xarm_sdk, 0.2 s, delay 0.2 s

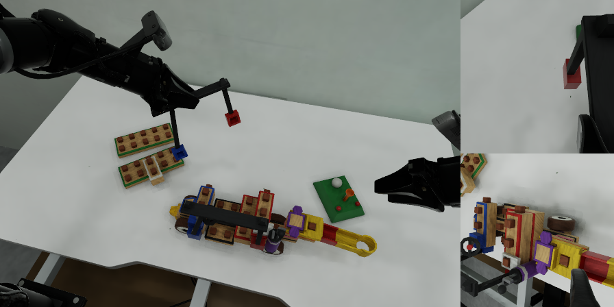R 287 -232 228, 14 63 -76, 9 -78 -62, 36. L 372 126 284, 30 -71 -63, -84 -51 18, 21. Camera 21 -22 643, 56 12 -82, 21 -98 0
right.set_servo_cartesian([287.5, -232.2, 227.9, -140.7, -9.6, -0.8])
right.set_gripper_position(305)
left.set_servo_cartesian([372.1, 126.4, 283.9, 164.4, -48.9, -47.0])
left.set_gripper_position(180)

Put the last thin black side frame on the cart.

right.set_servo_cartesian([288.2, -233.0, 225.8, -140.7, -9.1, -1.4])
right.set_gripper_position(304)
left.set_servo_cartesian([353.0, 90.0, 249.7, 179.7, -44.2, -75.3])
left.set_gripper_position(0)
